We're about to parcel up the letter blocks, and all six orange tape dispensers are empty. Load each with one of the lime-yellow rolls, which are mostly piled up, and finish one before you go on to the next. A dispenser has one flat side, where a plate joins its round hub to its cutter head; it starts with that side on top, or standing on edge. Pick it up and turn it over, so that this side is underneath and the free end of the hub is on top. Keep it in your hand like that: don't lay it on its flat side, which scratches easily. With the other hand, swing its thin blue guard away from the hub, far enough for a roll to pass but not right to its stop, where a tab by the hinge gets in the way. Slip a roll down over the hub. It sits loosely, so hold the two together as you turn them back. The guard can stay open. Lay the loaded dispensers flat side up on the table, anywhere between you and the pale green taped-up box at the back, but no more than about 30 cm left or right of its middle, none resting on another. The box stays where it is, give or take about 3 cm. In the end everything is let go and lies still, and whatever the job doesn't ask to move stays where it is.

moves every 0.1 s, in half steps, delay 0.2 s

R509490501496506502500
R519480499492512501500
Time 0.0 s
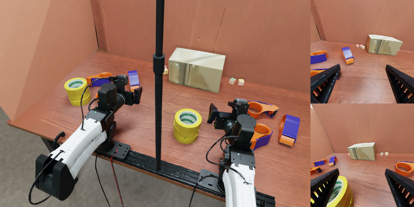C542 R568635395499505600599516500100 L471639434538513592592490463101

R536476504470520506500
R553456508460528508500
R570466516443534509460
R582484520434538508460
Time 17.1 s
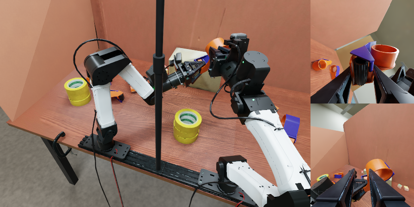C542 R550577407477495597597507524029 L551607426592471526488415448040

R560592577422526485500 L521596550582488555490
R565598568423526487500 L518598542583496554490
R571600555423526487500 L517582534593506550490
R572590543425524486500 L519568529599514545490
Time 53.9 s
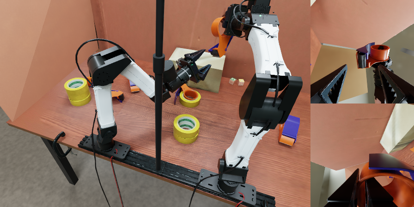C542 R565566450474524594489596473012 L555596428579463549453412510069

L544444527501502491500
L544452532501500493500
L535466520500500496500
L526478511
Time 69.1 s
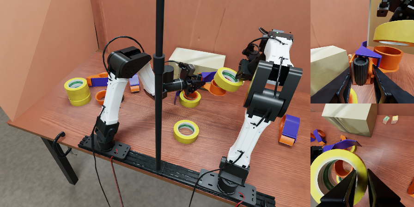C542 R590622427478585548596526498022 L557636443597498524524500403040

R489488509508494508490
R492490508506496504490
R498492505
R502494504
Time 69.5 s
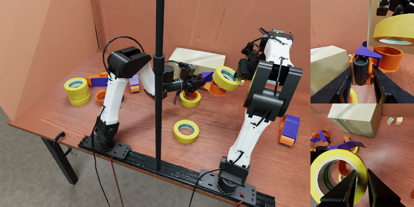C542 R588621427473583549595530502022 L557636443597498524524500403040

R503496503
hold
hold
hold
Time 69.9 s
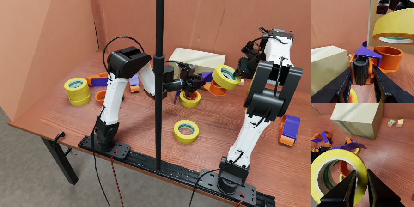C542 R587621428473582550595530503022 L557636443597498524524500403040

R495504498
R485506495498500501490
R483518496
R485530495
R486542497496500502490
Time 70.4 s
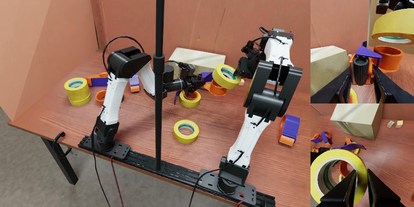C542 R588621429473582551596529503022 L557636443597498524524500403040

R486544497496502500490
R485534495
R483524490494504500490
R483518490495504498490
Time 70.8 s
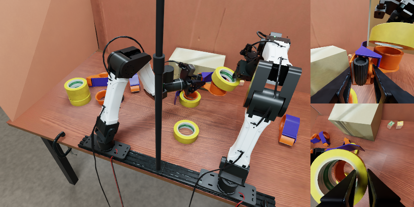C542 R588625431473581552596529504022 L557636443597498524524500403040

R479516491495506498490
R484510494494506490490
R491504493493508483490 L502500495
R500508494490510476490 L502500495
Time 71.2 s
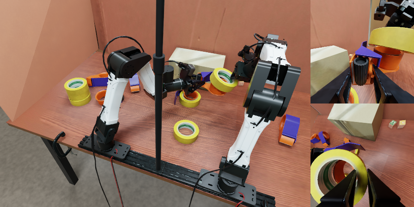C542 R586627432474582551596529504022 L557636444597499526526501403040

R508512494484510468490 L502500495
R502508495484508468490 L502500495
R498500496487506469490 L501498497
R497502499491504478490
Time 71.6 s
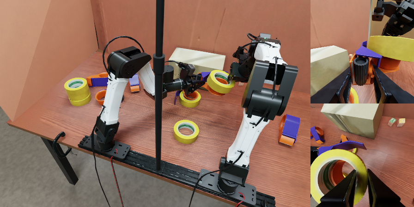C542 R584629432483587547598518502022 L557636444597499525525501403040

R497504499493504488490
R499504498495504493490
R499504498496504495490
R499504498496504495490
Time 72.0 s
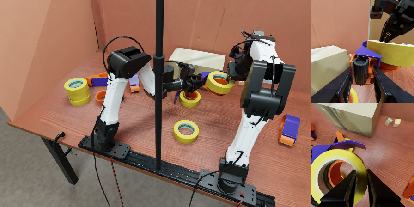C542 R584629432489589545599511502022 L557636444597499525525500403040

R499504498496504495490
R499504498496504495490
R499504498
R499504498
R499504498
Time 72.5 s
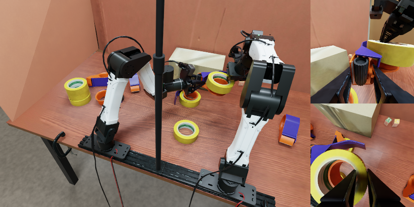C542 R584628432491589544600509501022 L557636444597499525525500403040

hold
hold
hold
hold
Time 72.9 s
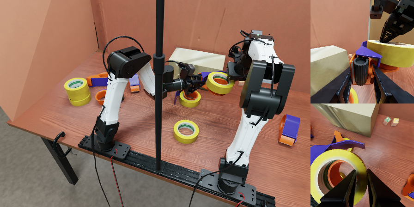C542 R584629432492590544600509500022 L557636444597499525525500403040

hold
R499502498500498500515
R499502498500498500515
R499502498500498500513
hold
L499494503
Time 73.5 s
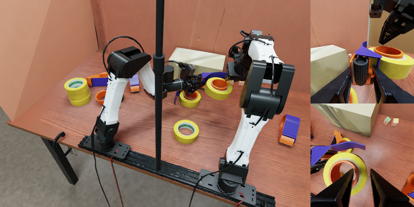C542 R584629432492590543600509500036 L557637443597500524524500403040

L499496503
R500496500 L499496503
R501492502502498499500
R499468498506496498500 L500498504
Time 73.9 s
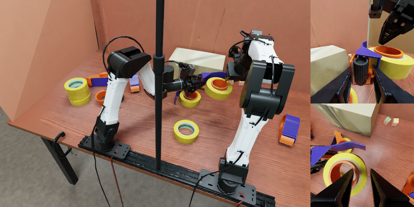C542 R584629432491590543600509500036 L557636443597499524524500403040

R497446497508494499500 L502496506496496500490
R502452499516492496500 L514488514481494501490
R507468501522490491500 L526482521467492505490
R507476517543492484500 L536472528449486513490
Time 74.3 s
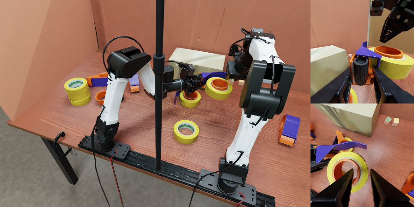C542 R583625432490589544600510502036 L557638444597501524524497403040

R503478527561494481500 L537456532440480517490
R505466537570500481518 L519440544433470517490
R509462542569506484518 L502430556433462515490
R498466536568506491508 L473430565431452516490
